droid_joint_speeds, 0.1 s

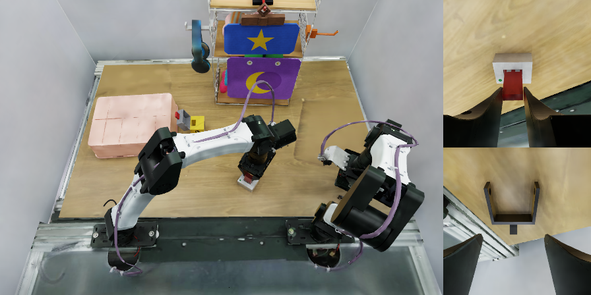R joints -35 70 43 -62 0 -99, 129 -438 74, 0 0 -100, 90 -44 0, 82. L joints -68 129 112 -66 -7 -31, 175 -98 71, 15 -7 -99, -58 -81 -3, 26. Camera -167 -19 861, 49 2 -87, -1 -100 -2

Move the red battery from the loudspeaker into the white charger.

[0.00, 0.00, 0.00, 0.00, 0.00, 0.00, 0.00, 0.01, 0.01, 0.01, -0.01, 0.00, 0.02, 1.00]
